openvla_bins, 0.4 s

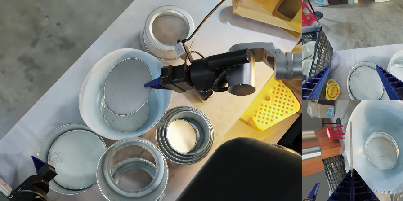R -10 -46 915, -84 5 54, 53 23 81, 3. L -333 180 758, -54 -47 70, 74 -66 13, 103. Camera 1087, 0 -23 -97

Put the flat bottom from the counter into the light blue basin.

114 129 127 128 127 123 0 128 128 128 128 128 128 255
